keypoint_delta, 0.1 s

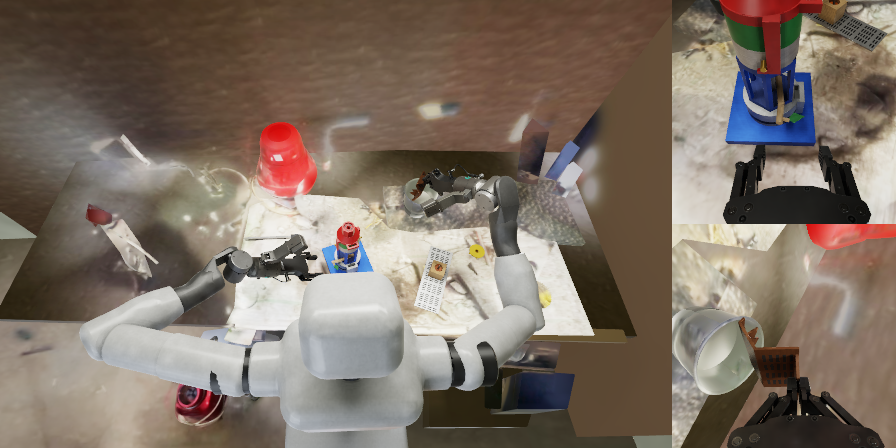R 283 919 723, -48 59 65, -48 -79 37, 3. L -69 1025 468, 78 57 27, 33 0 -94, 55. Camera 1135, -1 86 52, 100 1 0

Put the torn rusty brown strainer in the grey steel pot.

R506496512512499506513508501 L500500500499500504502500495
